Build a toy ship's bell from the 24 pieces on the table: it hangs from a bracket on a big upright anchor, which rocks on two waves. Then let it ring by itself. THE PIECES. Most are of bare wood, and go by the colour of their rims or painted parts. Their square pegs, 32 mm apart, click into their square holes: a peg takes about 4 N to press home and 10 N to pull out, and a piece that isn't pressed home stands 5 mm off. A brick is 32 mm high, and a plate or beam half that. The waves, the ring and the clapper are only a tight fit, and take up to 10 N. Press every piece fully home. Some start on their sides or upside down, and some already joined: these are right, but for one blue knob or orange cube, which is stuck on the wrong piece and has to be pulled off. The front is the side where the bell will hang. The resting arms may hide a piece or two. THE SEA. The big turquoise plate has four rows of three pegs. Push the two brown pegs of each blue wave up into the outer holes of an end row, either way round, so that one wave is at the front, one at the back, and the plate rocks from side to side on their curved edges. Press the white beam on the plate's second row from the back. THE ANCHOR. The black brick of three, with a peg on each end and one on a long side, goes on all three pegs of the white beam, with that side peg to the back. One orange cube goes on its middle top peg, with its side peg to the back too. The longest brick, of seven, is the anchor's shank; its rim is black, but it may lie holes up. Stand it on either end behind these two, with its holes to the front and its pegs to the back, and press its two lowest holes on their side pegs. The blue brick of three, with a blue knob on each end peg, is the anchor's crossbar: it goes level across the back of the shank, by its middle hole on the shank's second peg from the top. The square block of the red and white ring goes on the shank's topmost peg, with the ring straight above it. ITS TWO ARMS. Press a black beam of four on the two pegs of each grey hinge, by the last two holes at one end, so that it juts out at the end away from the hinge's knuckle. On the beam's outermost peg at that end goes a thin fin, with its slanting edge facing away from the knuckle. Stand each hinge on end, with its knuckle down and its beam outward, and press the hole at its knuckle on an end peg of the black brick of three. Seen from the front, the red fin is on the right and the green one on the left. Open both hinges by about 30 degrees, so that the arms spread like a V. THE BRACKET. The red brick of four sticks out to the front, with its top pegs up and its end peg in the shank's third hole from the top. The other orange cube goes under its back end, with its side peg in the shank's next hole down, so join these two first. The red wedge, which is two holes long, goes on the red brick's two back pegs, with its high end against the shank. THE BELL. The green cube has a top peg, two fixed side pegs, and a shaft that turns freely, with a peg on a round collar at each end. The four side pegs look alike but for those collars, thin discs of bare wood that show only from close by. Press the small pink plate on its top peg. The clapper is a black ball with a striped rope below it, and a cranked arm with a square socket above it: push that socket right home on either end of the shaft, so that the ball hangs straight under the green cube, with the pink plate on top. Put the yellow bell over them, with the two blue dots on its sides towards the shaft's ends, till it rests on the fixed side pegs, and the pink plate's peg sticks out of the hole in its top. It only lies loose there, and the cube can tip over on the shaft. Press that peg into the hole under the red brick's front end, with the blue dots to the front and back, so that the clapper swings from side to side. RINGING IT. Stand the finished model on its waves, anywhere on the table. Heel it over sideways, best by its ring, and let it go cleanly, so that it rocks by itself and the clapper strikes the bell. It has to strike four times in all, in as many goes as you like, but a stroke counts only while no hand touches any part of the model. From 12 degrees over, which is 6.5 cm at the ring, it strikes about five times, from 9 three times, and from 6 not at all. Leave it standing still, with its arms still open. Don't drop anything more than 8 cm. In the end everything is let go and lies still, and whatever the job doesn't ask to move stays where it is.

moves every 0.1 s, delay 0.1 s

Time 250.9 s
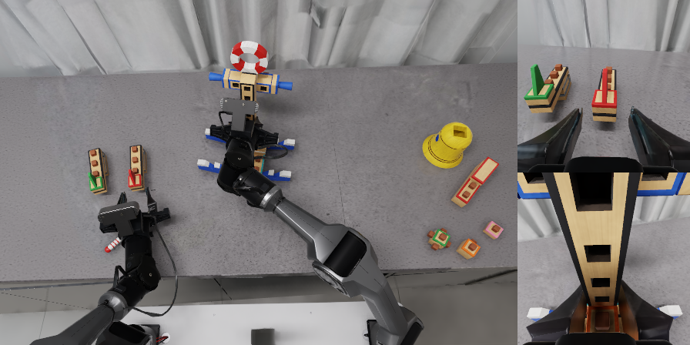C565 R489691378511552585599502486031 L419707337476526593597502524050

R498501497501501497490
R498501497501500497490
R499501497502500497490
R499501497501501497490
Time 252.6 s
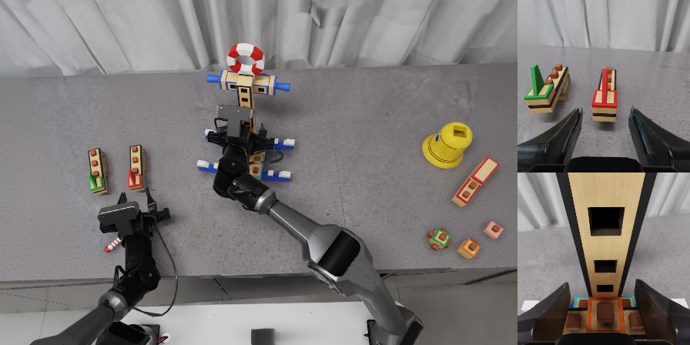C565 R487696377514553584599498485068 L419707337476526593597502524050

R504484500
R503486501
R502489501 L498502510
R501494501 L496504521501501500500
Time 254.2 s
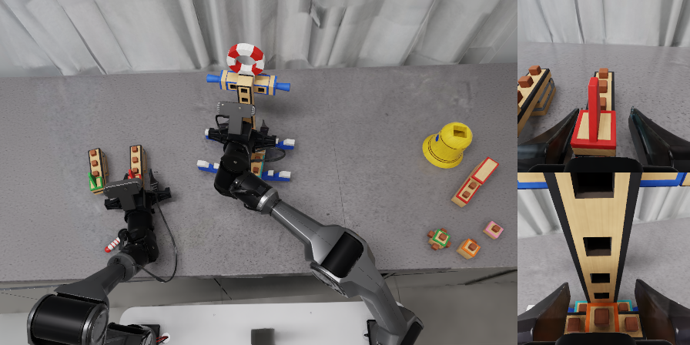C565 R488692377513551585599499485069 L417714353478529593598503522050

L494492504504498500500
L495492502503499500500
L495489501504498500500
L495489501504498499500
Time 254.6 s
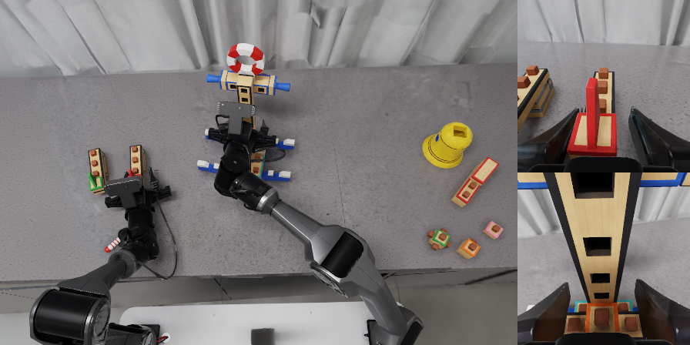C565 R488692377513551585599499485069 L417714354478529593597503522050

L495490500504498499500
L495490500504498499460
L496490500504498499460
L497492500503499500464
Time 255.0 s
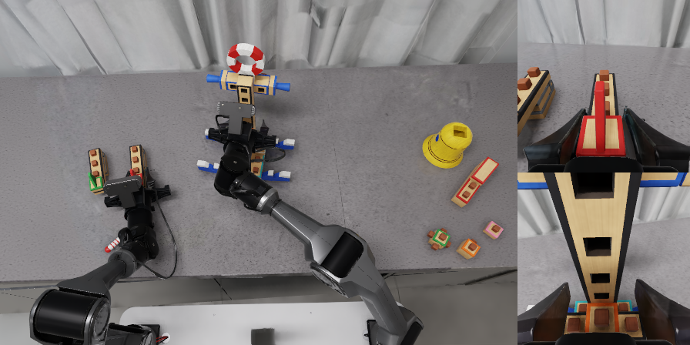C565 R488692377513551585599499485069 L417714354478528593597503523034

L497493500502499500470
L497494500502499500470
L499495500502500500470
L499497500
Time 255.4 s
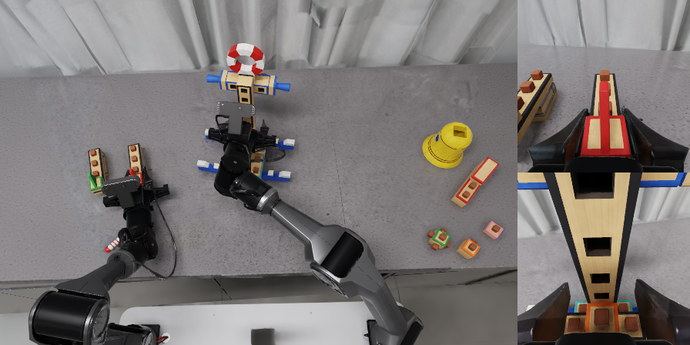C565 R488692377513551585599499485069 L416712354477527594597502523031

hold
hold
hold
hold
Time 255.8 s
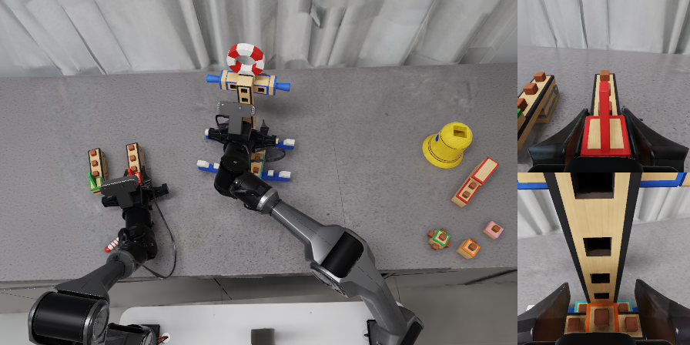C565 R488692377513551585599499485069 L415712354476526594597502524031

hold
hold
hold
hold
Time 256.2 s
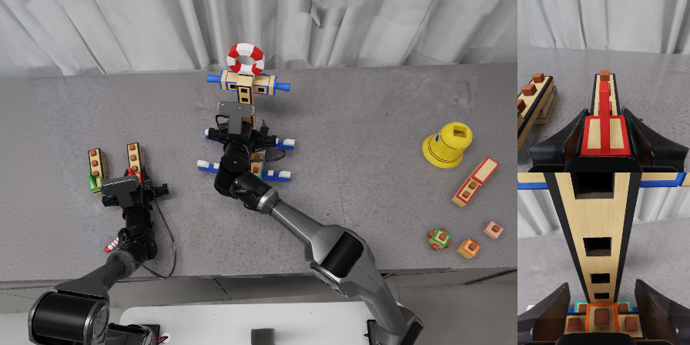C565 R488692377513551585599499485069 L416712354477526594597502523031

R498494489 L502489500
R496488477 L503476500500501500490
R494484468 L515470501500506498490
R494482465499500501500 L527471503501511497490
R495488474 L524483503500510497490
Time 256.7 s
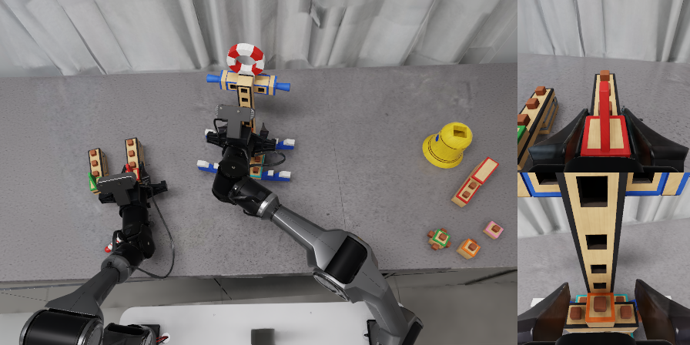C565 R487688371513551585599499485069 L417704354480524595598500521031

R498495482498500502500 L531487502500513498490
R500501488497501502500 L539486500500516497490
R500504490497501502500 L539486500500516497490
R499506487496501504500 L541485497499517498490
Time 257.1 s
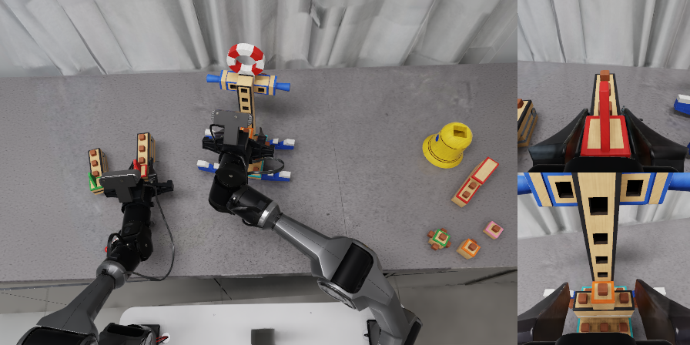C565 R486684366512551585599500486069 L426699354493523597600497507031

R498507484494501507500 L543485494499517499490
R498507484494501508500 L540486493498516499490
R498508482493501510500 L539486488497516501490
R497510480492501511500 L539486484497517502490
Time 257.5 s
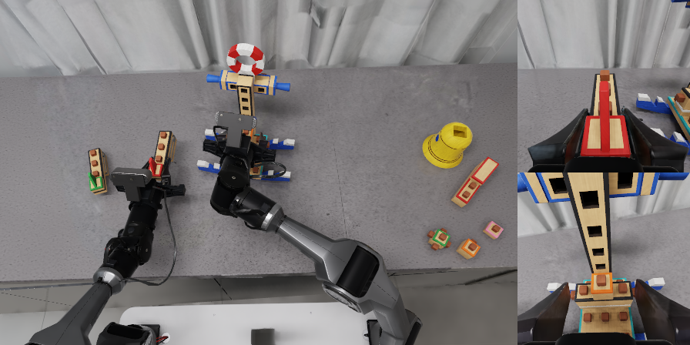C565 R487684362510555583599506484069 L438694352511524597599496489031

R496511482492500511500 L535488484497515502490
R495512480491500513500 L530486479496514506490
R494513478490500514500 L526484474495513509490
R493511483492500512500 L518488480496509507490
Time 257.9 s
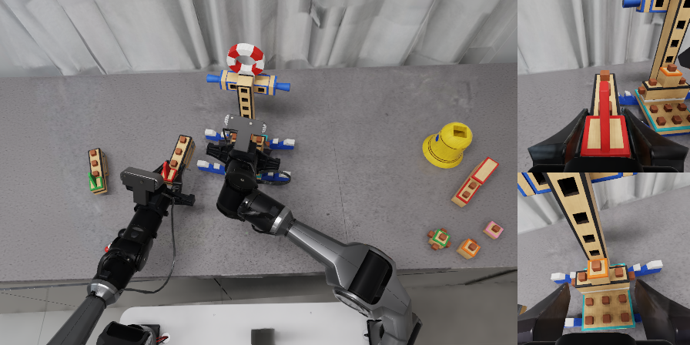C565 R488685357505562578597515481069 L449690345526527593596501472031

R493512482492500513480 L510493480495505509490
R493513480491499514480 L505497477494503511490
R493514479490499516490 L507510473491502512490
R493513479490500516500 L511523472488503512490
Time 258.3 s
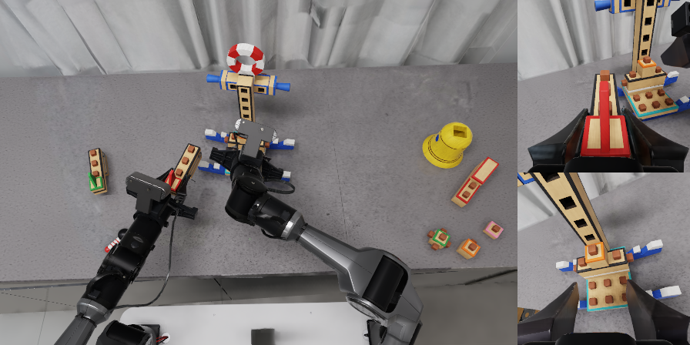C565 R488686351498568573594526478050 L453686337530533589593511464031

R493513483491500513500 L512529477488501509490
R492513484491500513500 L508533477488499511490
R492514484491500513500 L504537474489498513490
R491514483491500513500 L500539473489497515490
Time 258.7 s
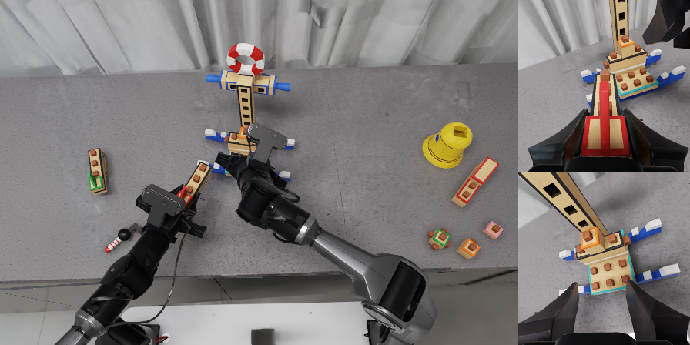C565 R489686346490573568589536474049 L458691328532544584589516458031

R491514480490499515500 L493531473495495517490
R490515478489499517500 L486522473502492519490
R490515476488500519500 L488506485510491518490
R489515475487500520500 L491493498516491517490
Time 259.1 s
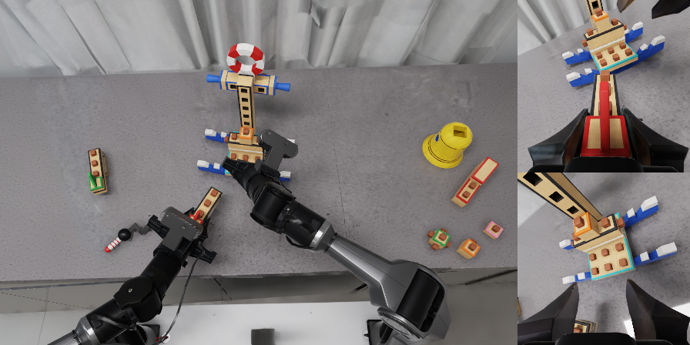C565 R490687340481576562584546469049 L463699317530550581585524453031

R487516477488500519500 L503490513517493518490
R486516481489500517500 L511495522515494520490
R485515485490500515500 L512497525513494521490
R485515491492500512500 L509497525512494518490
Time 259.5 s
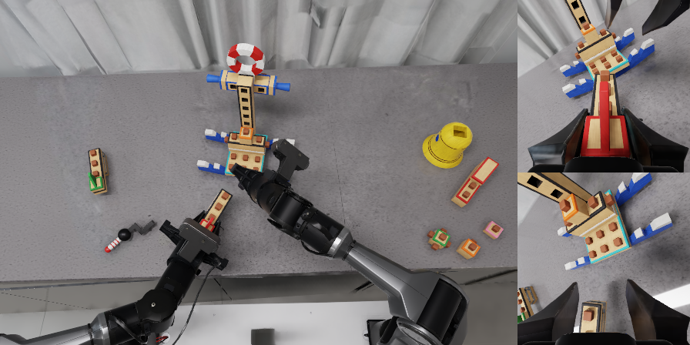C565 R491689334471578555575555463049 L470698316528545585580538453031

R484516495494499509500 L503496523512494516490
R483516497495499507500 L499496522511493514490
R484515497495499507500 L496495521510493513490
R484514498495499507500 L493494520510492511490
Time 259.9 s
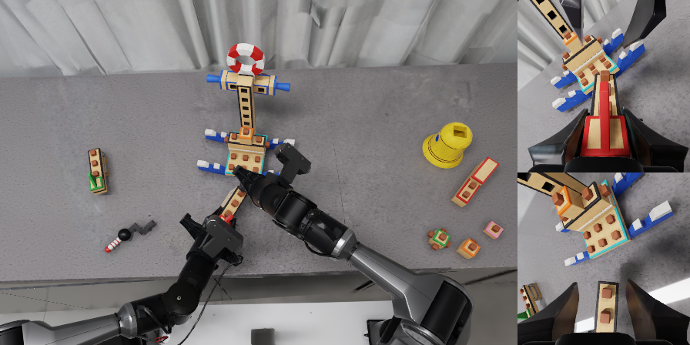C565 R490691333467578553572557461049 L478700319528545584573547450031

R484515498495499506500 L490493519510491511490
R484514498495499506500 L488492519511491511490
R485515498495499506500 L487491519511491510490
R485516498495499506500 L487490520511491510490
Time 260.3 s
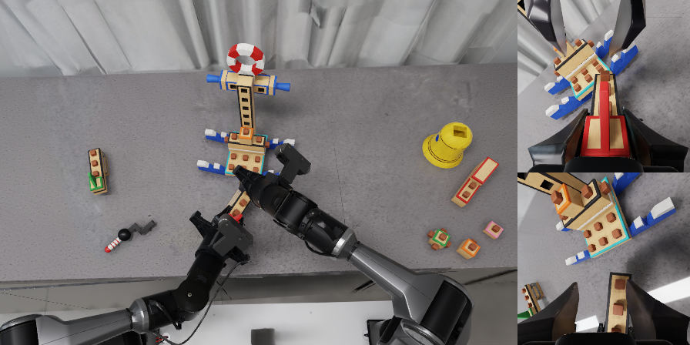C565 R490691333466578553571559460049 L482702320529546584569550448031

R485516498495499505500 L486490519510490509490
R485514497495499505500 L483489518510489508490
R485513497496499505500 L480489517510489508490
R485513498496499504500 L479488517510489507490
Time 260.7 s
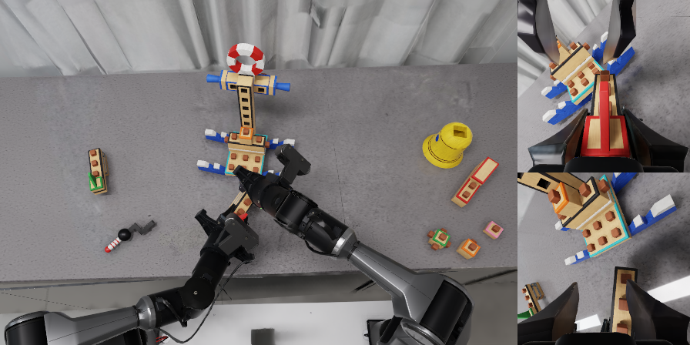C565 R489692333465578552570559460049 L484703321529546584567552448031

R485513498496499504500 L478487517510489507490
R486512497496499504500 L478487517510489507490
R488511497496500504500 L478487517511489507490
R492508498497500503500 L478488516510489506490
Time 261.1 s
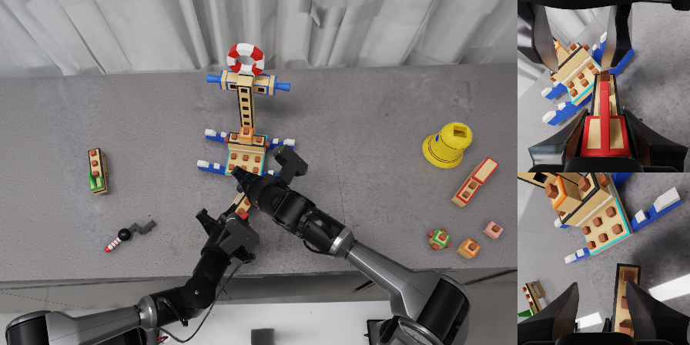C565 R488694333463578551569560459049 L484703321529546584567553448031

R495504498 L478488514508489505490
R497501499 L480490511506490503490
L482491509505491502490
L485493507504493502490
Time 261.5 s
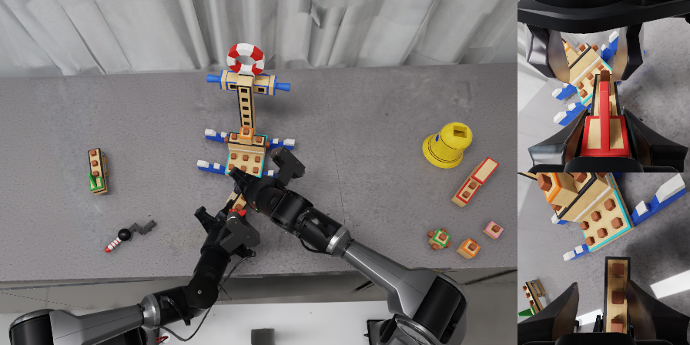C565 R486695333462578550568560458049 L482701324524543587566558453031

L488496505503495501490
L492497503502497501490
L495499501
L497500500
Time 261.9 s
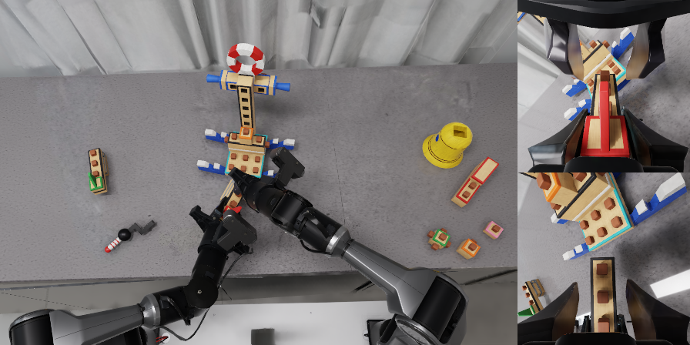C565 R486696333462578549568560458049 L479700325519541589568560458031

hold
hold
hold
R500503506502500498500
R500505512503501497500
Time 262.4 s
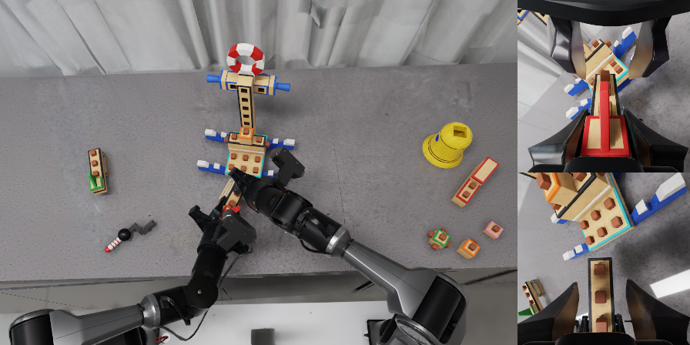C565 R486696333462578549568560458049 L479700325518540590568561459031

R500504512503501497500
R500501510503501498500
R501498506
R499500507
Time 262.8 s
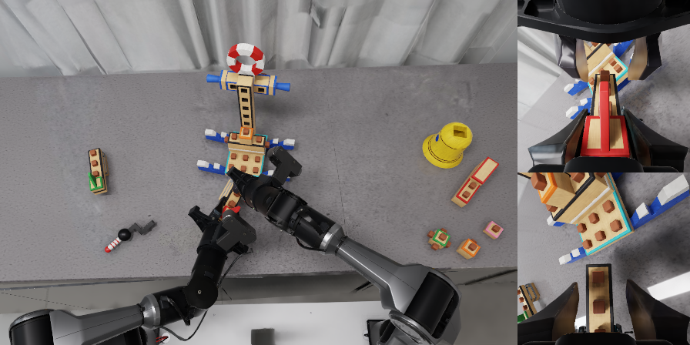C565 R485698335464579550569558458049 L478700325518540590568561459031

R498502508
R497504509
R499503509
R500502509
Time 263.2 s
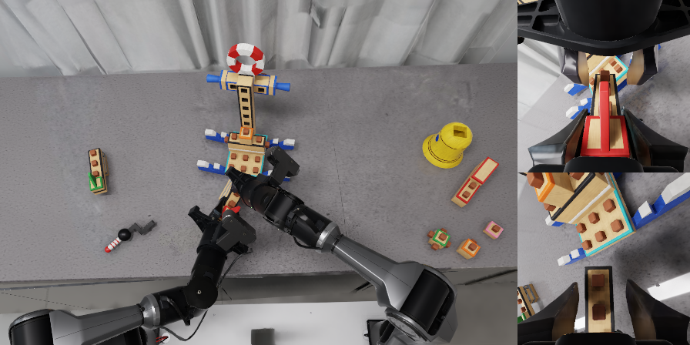C565 R484700336464579550570558458049 L478700325518540590568561459031

R500501510
R500501509
R501500508
R501498507
